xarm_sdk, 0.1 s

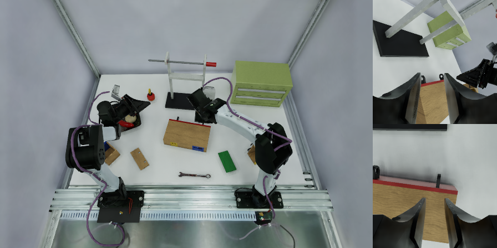R 352 -64 130, 60 -1 -80, -8 -100 -5, 30. L 407 211 175, 74 -68 -2, -38 -43 82, 36. Camera -174 2 951, 51 1 -86, 1 -100 -1
right.set_servo_cartesian([351.8, -63.9, 130.4, -176.8, -37.1, -6.5])
right.set_gripper_position(280)
left.set_servo_cartesian([407.2, 210.6, 175.2, 91.4, -35.0, 46.7])
left.set_gripper_position(334)

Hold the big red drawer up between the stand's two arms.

right.set_servo_cartesian([348.4, -68.3, 107.9, -178.2, -20.7, -8.8])
right.set_gripper_position(286)
left.set_servo_cartesian([407.1, 210.6, 175.1, 91.4, -34.8, 46.7])
left.set_gripper_position(322)
